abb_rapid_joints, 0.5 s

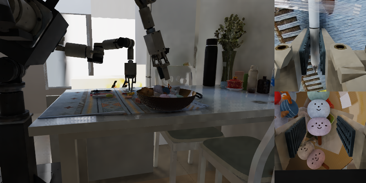R joints 47 83 135 52 -61 50 31, 548 -259 149, 34 3 -94, 9 -100 0, 36. L joints -28 96 -10 -40 -78 92 -120, 499 247 17, 0 0 -100, 96 -27 0, 10. Camera 273 -960 214, 22 96 -17, 98 -22 0
T_ROB_R: MoveAbsJ [47.2,82.5,134.7,51.6,-61.1,49.7,31.2], vmax, fine, tool0;
T_ROB_R: g_MoveTo 36.4;
T_ROB_L: MoveAbsJ [-27.8,96.2,-9.6,-40.3,-78.0,91.7,-120.1], vmax, fine, tool0;
T_ROB_L: g_MoveTo 9.8;

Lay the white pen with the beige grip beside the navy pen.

T_ROB_R: g_MoveTo 35.9;
T_ROB_L: MoveAbsJ [-28.1,96.3,-9.5,-40.0,-76.4,87.7,-119.8], vmax, fine, tool0;
T_ROB_L: g_MoveTo 0.0;
